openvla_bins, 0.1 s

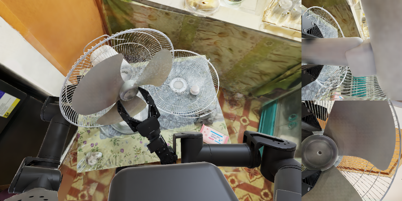R -73 -27 578, -54 -84 6, 84 -54 2, 76. L -120 -66 776, 96 -15 24, 21 94 -25, 49. Camera 898, 0 -35 -94

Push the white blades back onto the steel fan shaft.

128 128 128 128 128 128 103 128 128 128 128 128 128 50
